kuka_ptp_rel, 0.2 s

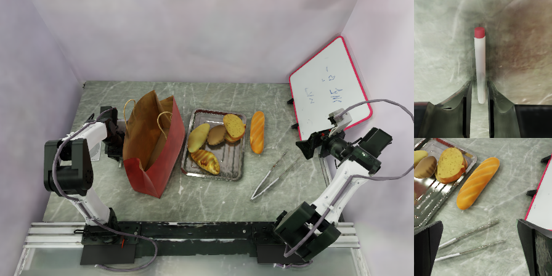R joints -46 66 62 -51 -63 -50, 268 -384 253, 83 43 -36, 45 -89 -1, 84. L joints 2 101 60 -39 0 5, 304 323 18, 19 0 -98, -2 -100 -1, 17. Camera -166 -12 971, 51 -3 -86, -1 -100 3

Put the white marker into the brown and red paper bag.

R: GRIP(84.6)
L: PTP_REL {A1 -0.09, A2 0.02, A3 0.00, A4 -0.01, A5 0.02, A6 -0.25}
L: GRIP(6.6)
